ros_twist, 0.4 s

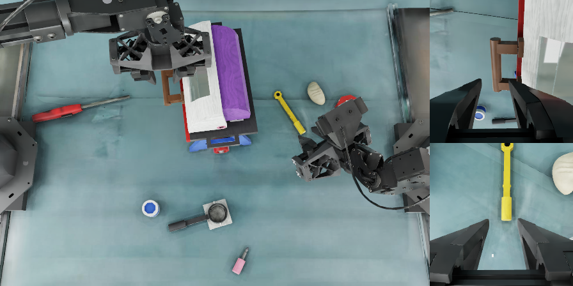R 62 -193 40, 58 36 -73, 51 -86 -1, 29. L 125 91 186, 1 6 -100, 12 -99 -6, 28. Camera -155 2 783, 26 0 -97, 1 -100 0

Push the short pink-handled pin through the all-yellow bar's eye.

right_twist: {linear: {x: 0.022, y: 0.010, z: -0.027}, angular: {x: 0.00, y: 0.00, z: 0.00}}
right_gripper: {position: 0.030}
left_twist: {linear: {x: 0.000, y: 0.000, z: 0.000}, angular: {x: 0.00, y: 0.00, z: 0.00}}
left_gripper: {position: 0.030}
